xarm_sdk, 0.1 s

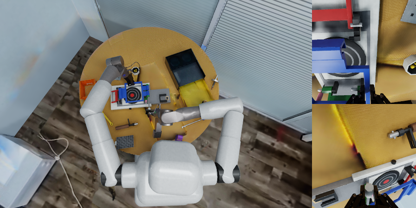R 366 85 93, 39 35 -85, -6 93 35, 16. L 564 193 92, 1 -26 -97, 100 7 -1, 9. Camera 38 52 1227, 31 -1 -95, -2 -100 0
right.set_servo_cartesian([365.8, 85.0, 92.9, 157.6, 22.6, 174.7])
right.set_gripper_position(191)
left.set_servo_cartesian([564.2, 192.7, 91.7, -179.6, 15.1, 94.1])
left.set_gripper_position(115)

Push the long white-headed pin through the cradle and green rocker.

right.set_servo_cartesian([371.4, 85.3, 92.9, 157.7, 22.6, 174.9])
right.set_gripper_position(0)
left.set_gripper_position(0)
